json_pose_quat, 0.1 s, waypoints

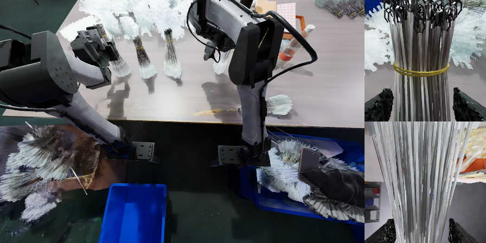R 461 -189 186, 32 -78 -53, 93 37 2, 48. L 464 387 172, 98 14 -12, 15 -99 4, 56. Camera -73 -1 560, 37 4 -93, 5 -100 -2
{"right": {"position": [0.461, -0.189, 0.186], "rotation": [0.406, 0.495, 0.721, -0.264], "gripper": 0.048}, "left": {"position": [0.464, 0.387, 0.172], "rotation": [0.035, -0.745, -0.068, -0.663], "gripper": 0.056}}

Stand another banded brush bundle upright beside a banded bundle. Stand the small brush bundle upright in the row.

{"right": {"position": [0.464, -0.196, 0.205], "rotation": [0.430, 0.476, 0.711, -0.290], "gripper": 0.005}, "left": {"position": [0.467, 0.373, 0.201], "rotation": [0.026, -0.711, -0.039, -0.702], "gripper": 0.015}}
